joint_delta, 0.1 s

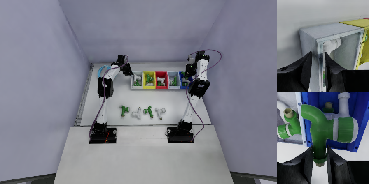R joints -18 141 146 -82 -14 -15, 474 -424 132, 29 16 -94, 1 -99 -17, 23. L joints -14 140 125 -38 23 -27, 550 93 80, 45 -50 -74, -3 -84 54, 22. Camera -197 32 965, 52 -1 -86, -1 -100 0

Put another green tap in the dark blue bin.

R499488469548498503486 L502502499500498500481
